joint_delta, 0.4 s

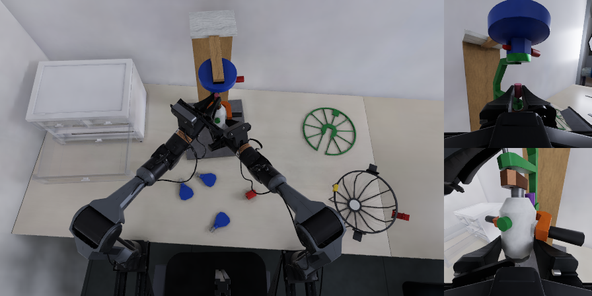R joints 28 101 -61 -11 -25 19, 419 20 251, 75 63 -20, 61 -78 -16, 58. L joints -33 93 -62 11 -38 -10, 428 29 390, 80 -57 20, -59 -81 2, 14. Camera -6 -3 1088, 37 0 -93, 6 -100 2

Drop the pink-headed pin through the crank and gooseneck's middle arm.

R500500500500501500495 L499501507503513499495
